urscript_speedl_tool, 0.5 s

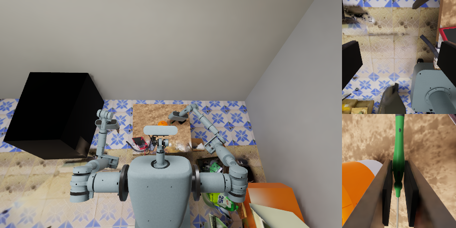R 38 1411 750, -43 90 8, 90 43 7, 12. L -453 1288 588, 0 100 2, 100 0 4, 88. Camera 1491, 2 86 51, 100 -2 0

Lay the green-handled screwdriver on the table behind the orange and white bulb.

speedl(in_tool([0.022, 0.020, 0.044, 0.00, 0.00, 0.00]), a=5) # right
rq_move(255) # right
speedl(in_tool([0.000, 0.000, 0.000, 0.00, 0.00, 0.00]), a=5) # left
rq_move(1) # left
